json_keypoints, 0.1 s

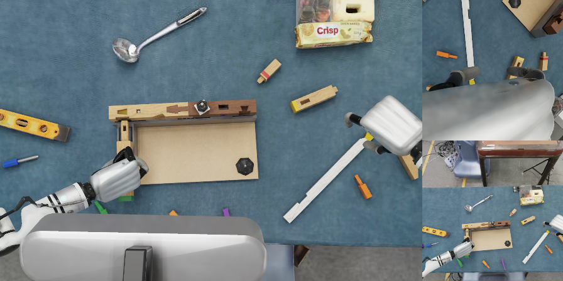R 384 -352 213, -2 28 -96, 72 67 18, 44, tips 3 94 124, -9 132 148, -17 78 93, -35 75 87, -51 83 81. L 340 161 93, 50 3 -86, 8 -100 1, 31, tips -1 89 121, 19 118 150, 18 81 75, 34 84 73, 51 87 68. Camera 226 -42 1136, 15 0 -99, 0 -100 0
{"right": {"points": [385.8, -386.4, 327.7, 360.5, -373.7, 206.8, 406.6, -331.2, 218.5], "thumb": [2.6, 94.2, 123.9], "index": [-9.1, 131.8, 148.3], "middle": [-17.3, 78.4, 93.0], "ring": [-34.6, 74.8, 87.4], "little": [-51.3, 83.2, 81.4]}, "left": {"points": [280.2, 157.1, 196.5, 342.4, 135.3, 93.0, 338.3, 186.2, 92.4], "thumb": [-1.3, 88.7, 121.3], "index": [19.2, 117.6, 149.9], "middle": [18.2, 80.5, 75.1], "ring": [33.8, 83.6, 73.5], "little": [50.9, 86.5, 68.3]}}

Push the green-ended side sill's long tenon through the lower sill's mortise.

{"right": {"points": [386.0, -386.5, 327.9, 361.4, -373.3, 207.2, 406.1, -331.9, 218.5], "thumb": [2.6, 94.4, 123.6], "index": [-9.1, 132.3, 148.4], "middle": [-17.4, 78.4, 93.1], "ring": [-34.5, 74.8, 87.3], "little": [-51.3, 83.2, 81.3]}, "left": {"points": [283.6, 158.4, 195.8, 344.3, 152.8, 91.9, 342.5, 172.7, 91.7], "thumb": [-1.1, 88.3, 122.1], "index": [19.2, 118.1, 150.1], "middle": [18.3, 80.4, 75.2], "ring": [33.8, 83.6, 73.4], "little": [50.8, 86.6, 68.2]}}
